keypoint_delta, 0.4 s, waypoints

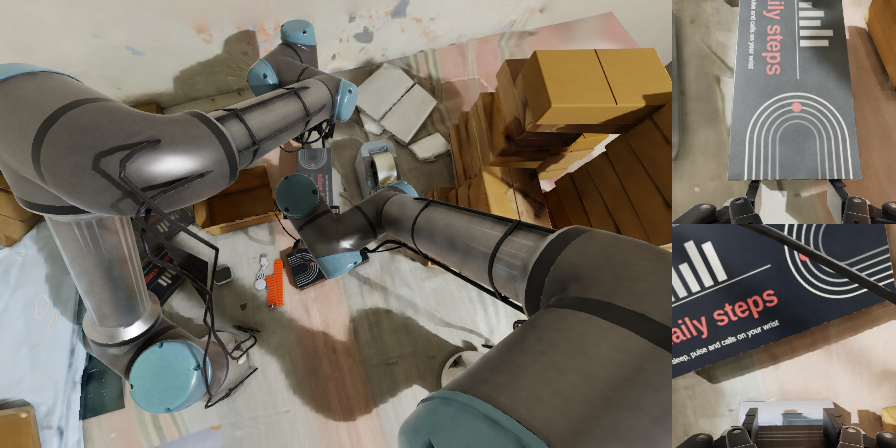R -80 724 314, -1 96 28, -100 0 -4, 56. L -89 710 542, 1 98 -21, -100 0 -4, 56. Camera 761, -3 93 37, 100 3 0

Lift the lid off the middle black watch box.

R504494492503499502494498501 L503497488495499496504500498
